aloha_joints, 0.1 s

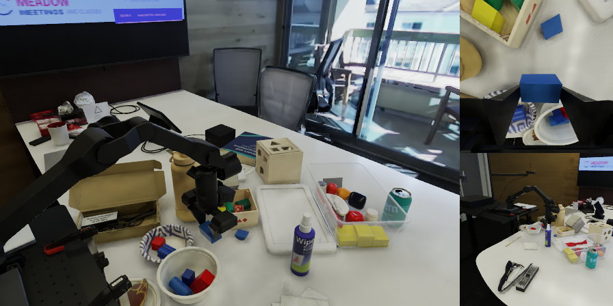R joints -1 154 118 -55 2 2, 487 -11 75, -1 -3 -100, -4 -100 3, 59. Camera 126 -509 638, 59 66 -46, 74 -67 -1
[-0.011, 2.684, 2.058, -0.953, 0.031, 0.028, 0.69]

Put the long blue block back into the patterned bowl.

[0.058, 2.584, 1.863, -0.813, 0.087, 0.052, 0.62]
